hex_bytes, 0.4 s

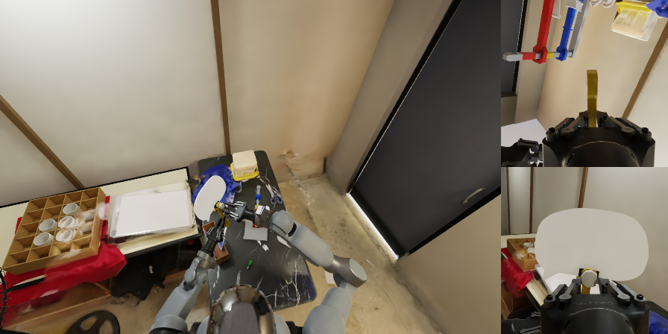R -120 909 558, -86 26 44, 41 -16 90, 27. L -129 1024 562, 37 -24 90, -85 30 43, 14. Camera 1398, 1 75 66, 100 -1 0

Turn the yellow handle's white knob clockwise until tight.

80B7EB8028177FE7FC9177F97FD8008027F77FDFFF
